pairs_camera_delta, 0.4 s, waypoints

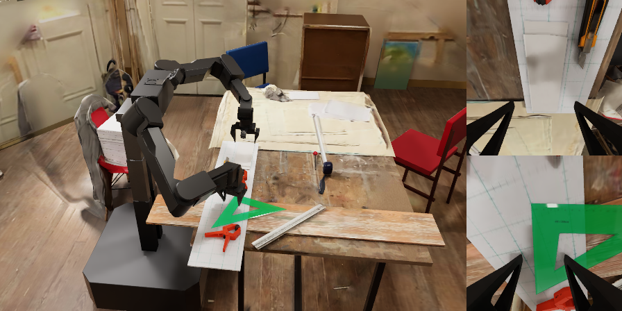R -6 199 1794, -1 83 56, 91 23 -33, 69. L 60 -75 2093, 0 82 57, -99 -7 10, 97. Camera 1223, 0 -83 -56

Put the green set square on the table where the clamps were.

R: position x=+3 y=+13 z=+6 rotation rx=+0.1 ry=+0.9 rz=+0.4 grip=+1 | L: position x=+0 y=+0 z=+0 grip=+2
